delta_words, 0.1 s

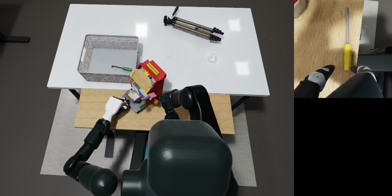R 166 1087 292, 42 90 6, 9 2 -100, 27, tips -30 57 214, -22 101 208, -28 67 143, -46 80 131, -69 90 130. L -123 1070 434, 74 43 52, -16 -64 75, 0, tips 11 84 215, 3 107 212, 16 73 152, 34 84 140, 58 94 142. Camera 1137, -1 92 39, 100 1 0

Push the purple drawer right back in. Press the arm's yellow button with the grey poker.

R right 17 down 19 near 7 tipaway 0 open 7t500501500i500499500 L right 13 down 3 away 10 tipaway 0i500500500l500500500
